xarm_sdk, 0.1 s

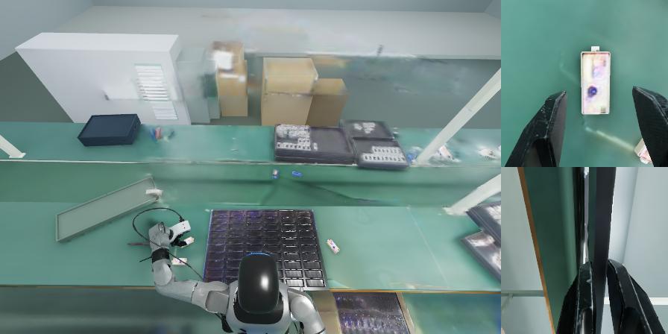R 69 -192 16, 100 3 0, 0 0 100, 8. L 253 349 49, 18 -33 -93, -86 -50 1, 46. Camera -100 32 1033, 64 1 -77, 3 -100 1
right.set_servo_cartesian([69.0, -191.6, 16.4, 89.9, 0.2, 92.0])
right.set_gripper_position(87)
left.set_servo_cartesian([252.7, 349.4, 49.1, 179.1, -21.9, -59.4])
left.set_gripper_position(472)

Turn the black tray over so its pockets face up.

right.set_servo_cartesian([68.8, -191.6, 16.2, 89.7, 0.3, 92.0])
right.set_gripper_position(310)
left.set_servo_cartesian([253.4, 348.6, 44.7, 179.1, -22.0, -59.1])
left.set_gripper_position(476)
